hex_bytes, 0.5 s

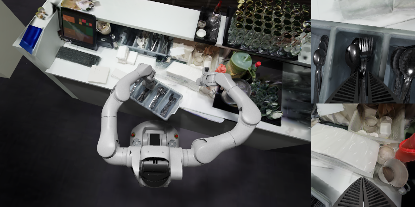R 368 1180 651, 1 91 42, 100 1 -3, 0. L -41 1305 650, -3 99 15, 90 9 -42, 18. Camera 1393, 1 93 36, 100 -1 0

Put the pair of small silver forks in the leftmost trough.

800800800800800800FFF7FF804809800800800DA4
